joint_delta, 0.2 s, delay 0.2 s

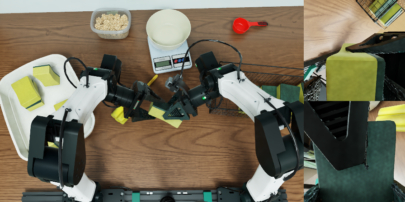R joints 21 107 68 -49 -65 -39, 262 6 148, -28 86 -42, 73 -9 -67, 50. L joints -12 101 66 -55 63 -39, 270 41 157, -18 -87 -46, 57 -48 67, 56. Camera 17 26 915, 34 3 -94, -1 -100 -4

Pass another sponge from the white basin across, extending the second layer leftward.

R500500500500500500496 L525507528433497557501
